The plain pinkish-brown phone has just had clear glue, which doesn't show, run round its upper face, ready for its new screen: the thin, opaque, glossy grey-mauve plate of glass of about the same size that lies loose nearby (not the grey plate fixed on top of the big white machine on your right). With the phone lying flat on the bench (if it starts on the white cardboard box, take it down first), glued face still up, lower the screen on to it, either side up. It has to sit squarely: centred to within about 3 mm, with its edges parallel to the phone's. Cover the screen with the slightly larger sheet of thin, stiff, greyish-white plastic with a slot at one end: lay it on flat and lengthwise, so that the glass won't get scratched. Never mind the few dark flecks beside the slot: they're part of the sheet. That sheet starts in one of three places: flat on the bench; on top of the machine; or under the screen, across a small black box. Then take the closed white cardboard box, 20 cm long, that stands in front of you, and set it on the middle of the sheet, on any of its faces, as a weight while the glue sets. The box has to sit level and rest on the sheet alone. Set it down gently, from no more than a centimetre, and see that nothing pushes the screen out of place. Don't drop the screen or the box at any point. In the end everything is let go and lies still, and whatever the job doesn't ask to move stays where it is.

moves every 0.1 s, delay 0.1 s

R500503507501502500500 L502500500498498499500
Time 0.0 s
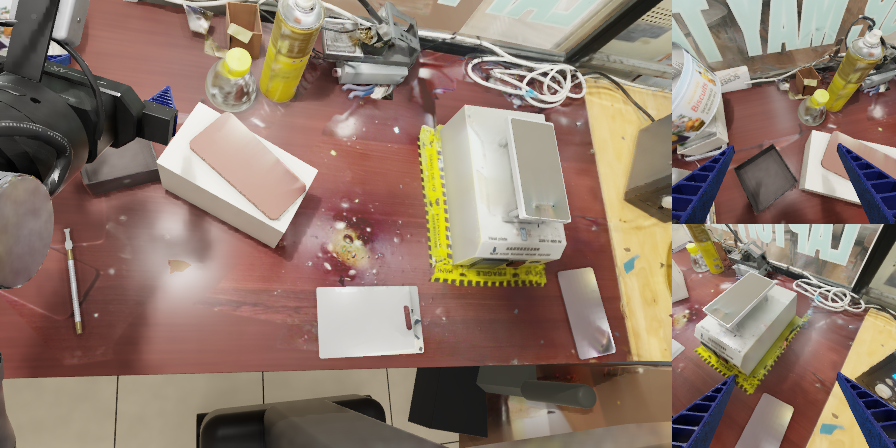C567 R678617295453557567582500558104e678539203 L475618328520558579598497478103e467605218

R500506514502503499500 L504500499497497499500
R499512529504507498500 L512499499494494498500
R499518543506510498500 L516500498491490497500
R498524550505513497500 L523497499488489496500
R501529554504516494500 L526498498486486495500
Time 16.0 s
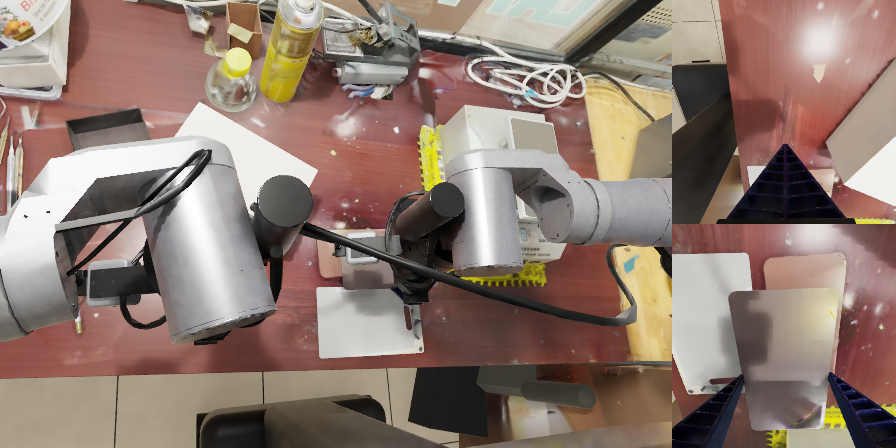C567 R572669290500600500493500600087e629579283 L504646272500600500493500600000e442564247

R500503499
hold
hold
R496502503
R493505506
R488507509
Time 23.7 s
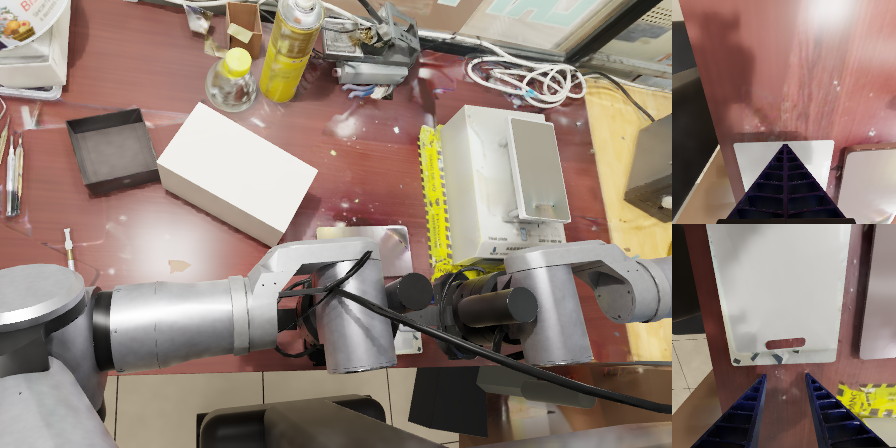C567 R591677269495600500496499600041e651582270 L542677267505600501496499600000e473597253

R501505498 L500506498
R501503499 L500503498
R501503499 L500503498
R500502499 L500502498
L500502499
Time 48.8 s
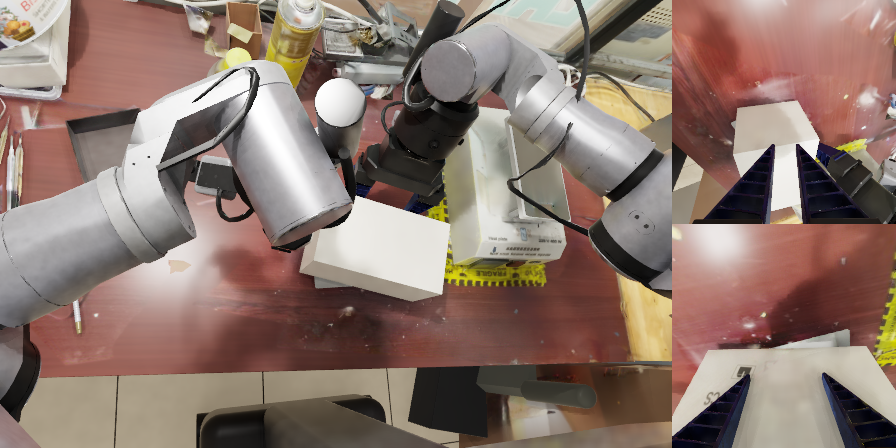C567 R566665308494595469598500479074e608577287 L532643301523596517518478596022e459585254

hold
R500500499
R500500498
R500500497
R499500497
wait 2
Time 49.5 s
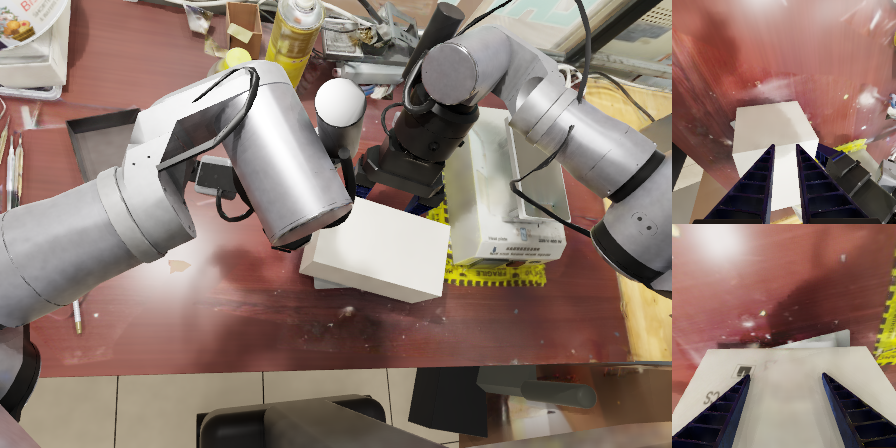C567 R566665308494595470598500479074e609577287 L532643301523596517518478596022e459585254

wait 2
R501497504
R502494509
R501478514
R499463514
R499467513
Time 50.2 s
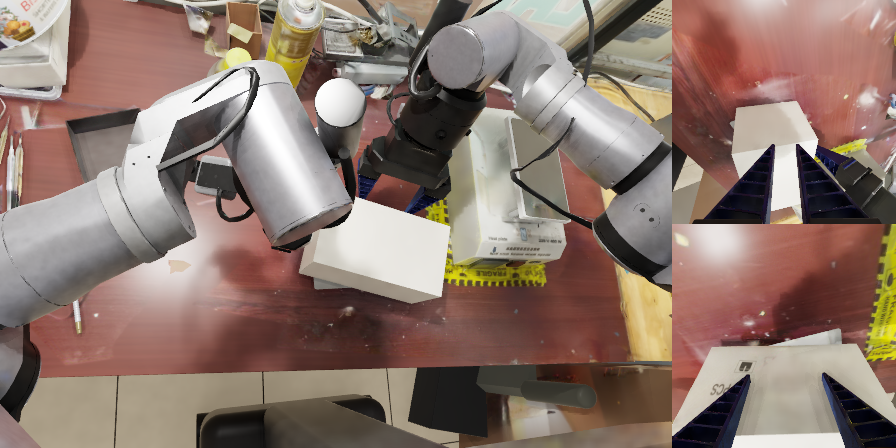C567 R568657311494595469598499479074e608575288 L532643301523596517518478596022e459585254

R500477509
R500488504
R499495503
R499499501
R499499501
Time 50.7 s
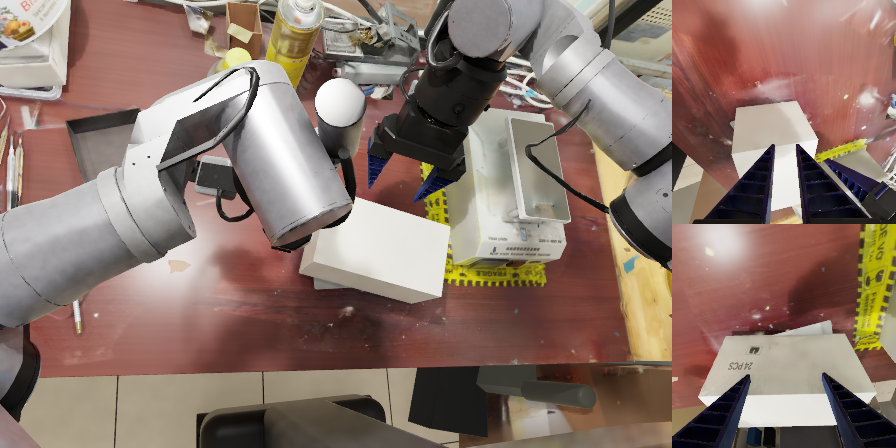C567 R568652314494595469598499479074e609571290 L532643301523596517518478596022e459585254

R499498501
R499498501
hold
hold
hold
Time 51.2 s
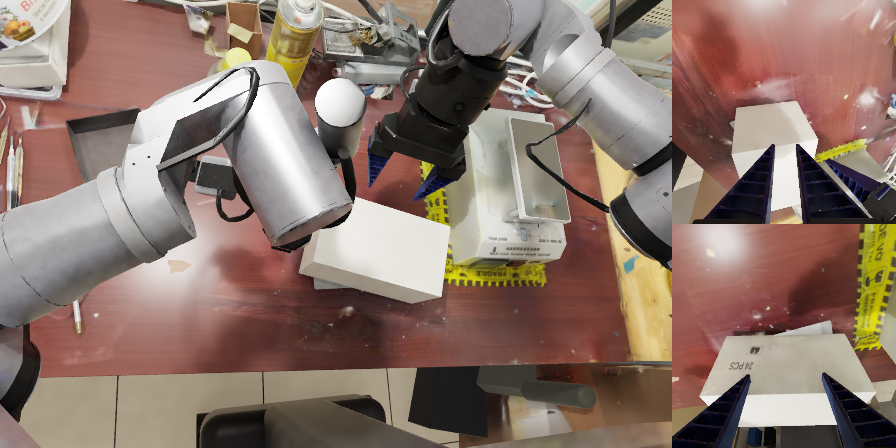C567 R568651314494595469598499479074e609571290 L532643301523596517518478596022e459585254

hold
hold
hold
hold
hold
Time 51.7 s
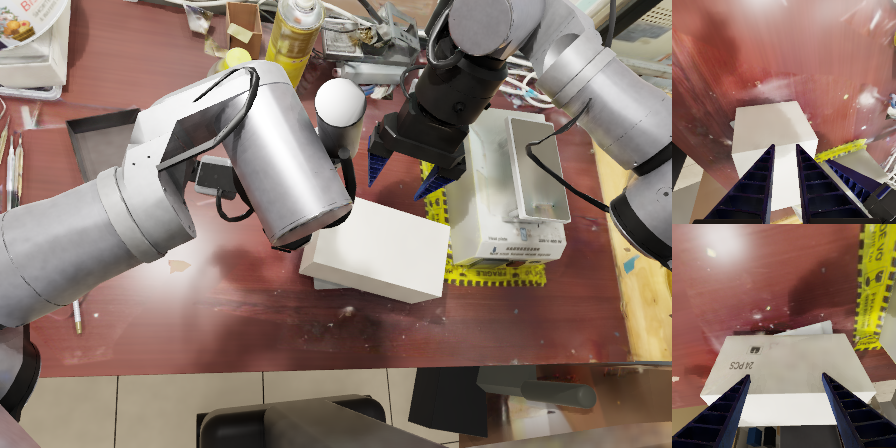C567 R568651314494595469598499479074e609571290 L532643301523596517518478596022e459585254

hold
hold
hold
hold
hold
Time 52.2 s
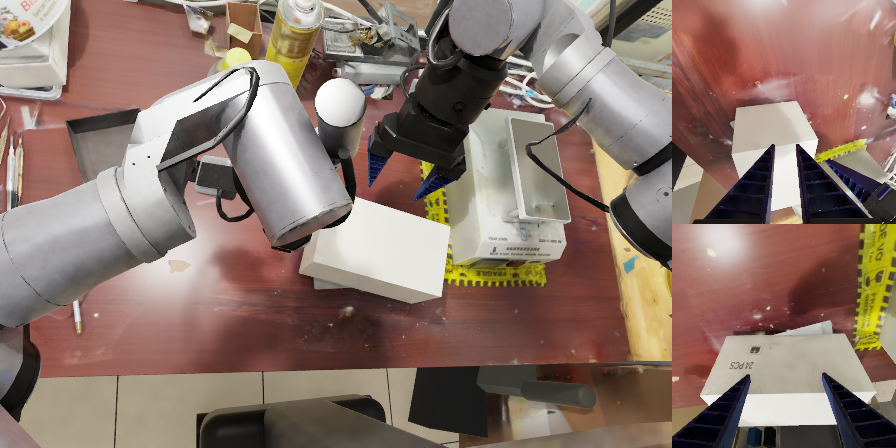C567 R568651314494595469598499479074e609571290 L532643301523596517518478596022e459585254

done
